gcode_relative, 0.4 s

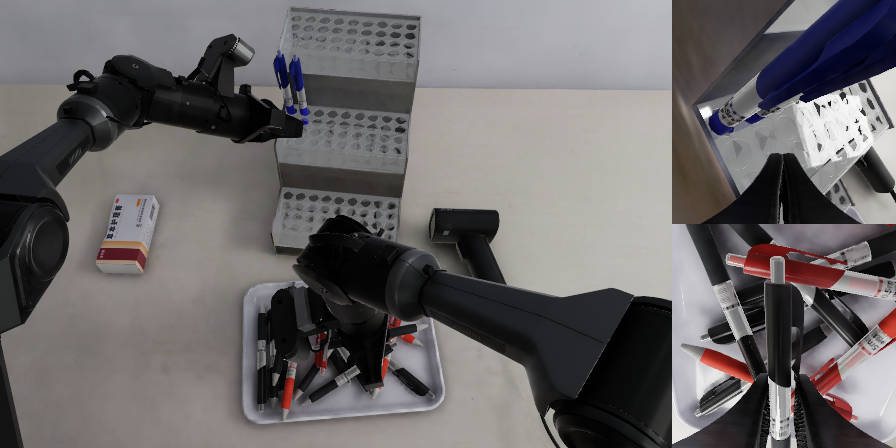R 249 -13 66, 1 -15 -99, 98 19 -2, 13. L 504 95 165, 29 -78 -56, -52 -62 59, 0. Camera 12 5 718, 52 4 -85, 4 -100 -2

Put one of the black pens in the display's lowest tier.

T1 G91 G1 X0.1 Y-0.2 Z0.4 A-0.2 B-0.2 C-0.1 S0.0
T2 G91 G1 X0.0 Y-0.4 Z0.0
